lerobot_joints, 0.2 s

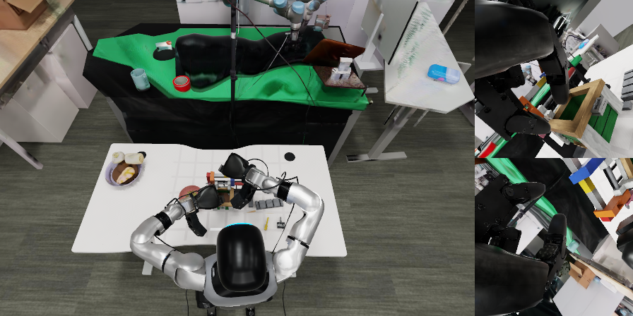R joints -102 -53 92 -5 -11 8 2, 365 -6 307, 49 -6 -87, 31 94 11, 32, tips -9 67 128, 0 108 126, -44 50 62. L joints -58 68 -72 -9 51 -12 24, 314 87 186, 52 -3 -86, 5 100 0, 27, tips -15 -69 126, -14 -106 125, -52 -47 58. Camera -146 11 1138, 57 -3 -82, -7 -100 -1
{"right_j1.pos": -102.5, "right_j2.pos": -53.4, "right_j3.pos": 92.2, "right_j4.pos": -5.4, "right_j5.pos": -10.7, "right_j6.pos": 8.4, "right_j7.pos": 1.7, "right_grip.pos": 31, "right_thumb_x.pos": -8.7, "right_thumb_y.pos": 67.0, "right_thumb_z.pos": 128.1, "right_index_x.pos": -0.4, "right_index_y.pos": 108.3, "right_index_z.pos": 126.1, "right_middle_x.pos": -43.7, "right_middle_y.pos": 50.4, "right_middle_z.pos": 62.0, "left_j1.pos": -57.7, "left_j2.pos": 68.3, "left_j3.pos": -72.2, "left_j4.pos": -9.5, "left_j5.pos": 51.0, "left_j6.pos": -12.3, "left_j7.pos": 23.5, "left_grip.pos": 27, "left_thumb_x.pos": -14.8, "left_thumb_y.pos": -68.9, "left_thumb_z.pos": 126.0, "left_index_x.pos": -13.9, "left_index_y.pos": -106.0, "left_index_z.pos": 124.9, "left_middle_x.pos": -51.6, "left_middle_y.pos": -47.3, "left_middle_z.pos": 58.4}

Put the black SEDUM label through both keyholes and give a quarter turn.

{"right_j1.pos": -102.1, "right_j2.pos": -53.7, "right_j3.pos": 92.3, "right_j4.pos": -5.8, "right_j5.pos": -10.8, "right_j6.pos": 8.4, "right_j7.pos": 1.5, "right_grip.pos": 39, "right_thumb_x.pos": -8.7, "right_thumb_y.pos": 67.8, "right_thumb_z.pos": 127.9, "right_index_x.pos": -0.2, "right_index_y.pos": 107.6, "right_index_z.pos": 125.9, "right_middle_x.pos": -43.7, "right_middle_y.pos": 50.4, "right_middle_z.pos": 62.0, "left_j1.pos": -57.6, "left_j2.pos": 68.4, "left_j3.pos": -72.1, "left_j4.pos": -9.6, "left_j5.pos": 51.0, "left_j6.pos": -12.2, "left_j7.pos": 23.4, "left_grip.pos": 33, "left_thumb_x.pos": -14.7, "left_thumb_y.pos": -69.4, "left_thumb_z.pos": 125.9, "left_index_x.pos": -13.7, "left_index_y.pos": -105.2, "left_index_z.pos": 124.7, "left_middle_x.pos": -51.6, "left_middle_y.pos": -47.3, "left_middle_z.pos": 58.4}
